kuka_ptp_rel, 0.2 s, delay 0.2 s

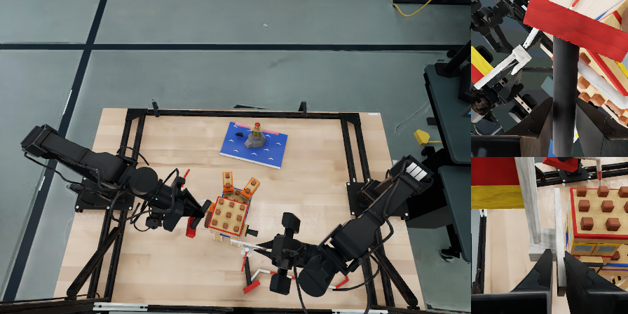R joints 43 100 89 -37 45 37, -210 -46 269, 20 83 -52, 97 -22 1, 5. L joints -21 62 55 -21 -4 127, -123 116 285, -26 -84 -47, 72 16 -68, 16. Camera -307 13 1034, 42 1 -91, 2 -100 0

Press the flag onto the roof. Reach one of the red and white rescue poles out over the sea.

R: PTP_REL {A1 -0.75, A2 0.18, A3 2.41, A4 -1.88, A5 -0.48, A6 -0.37}
R: GRIP(0.0)
L: PTP_REL {A1 1.64, A2 -1.55, A3 -2.25, A4 3.26, A5 0.07, A6 1.84}
L: GRIP(0.0)
